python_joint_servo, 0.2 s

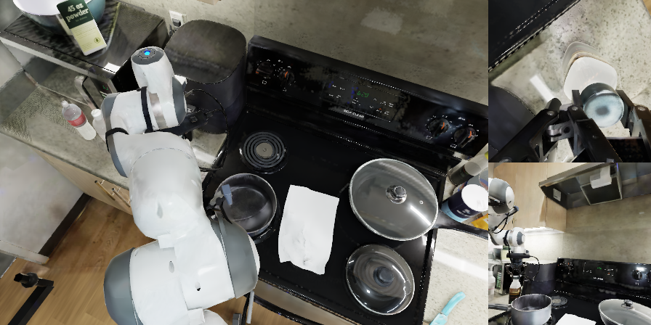R joints 29 27 1 -88 -1 116 -14, 597 344 199, 0 0 -100, -71 71 -1, 38. Camera 148 8 1036, 45 12 -89, 26 -97 0
arm.servo_j([0.512, 0.477, 0.013, -1.541, -0.009, 2.024, -0.236])
arm.gripper.move(0.038)

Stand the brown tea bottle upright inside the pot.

arm.servo_j([0.505, 0.406, 0.010, -1.475, -0.006, 1.885, -0.246])
arm.gripper.move(0.000)
